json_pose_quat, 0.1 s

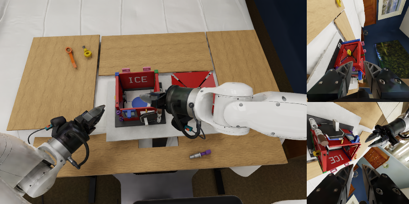R 363 43 232, 42 75 -52, -45 66 60, 21. L 346 190 160, 77 -60 -21, 6 -25 97, 28. Camera 89 34 735, 44 -2 -90, -4 -100 0
{"right": {"position": [0.363, 0.043, 0.232], "rotation": [0.298, -0.124, 0.862, 0.391], "gripper": 0.021}, "left": {"position": [0.346, 0.190, 0.160], "rotation": [0.541, 0.722, 0.285, 0.323], "gripper": 0.028}}

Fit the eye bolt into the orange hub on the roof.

{"right": {"position": [0.363, 0.043, 0.233]}, "left": {"position": [0.387, 0.223, 0.169], "rotation": [0.442, 0.775, 0.282, 0.352], "gripper": 0.032}}
